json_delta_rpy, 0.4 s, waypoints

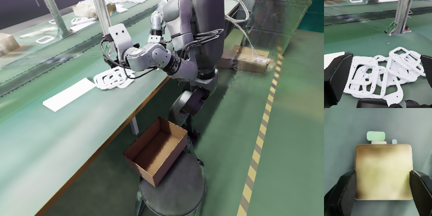R 130 93 15, -19 39 -90, 89 45 1, 54. L 153 285 142, 91 -33 -26, -33 -94 4, 82. Camera -294 632 424, 41 -54 -73, -82 -57 -4

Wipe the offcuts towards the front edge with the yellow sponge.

{"right": {"position": {"x": -8.8, "y": 8.8, "z": 1.9}, "rotation": {"roll": -0.1, "pitch": 0.5, "yaw": -3.1}, "grip": 0.16}, "left": {"position": {"x": 0.0, "y": -0.1, "z": 0.1}}}
